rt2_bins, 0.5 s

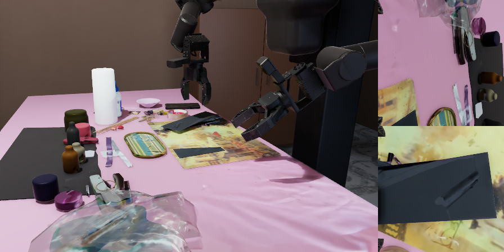R 239 -236 80, 0 0 -100, 40 -92 0, 108. L 268 220 112, 80 -14 -59, -17 -99 1, 108. Camera 619 1014 407, -26 -92 -30, -96 27 0

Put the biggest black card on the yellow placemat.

0 139 131 89 128 127 145 0 128 128 128 128 128 128 0
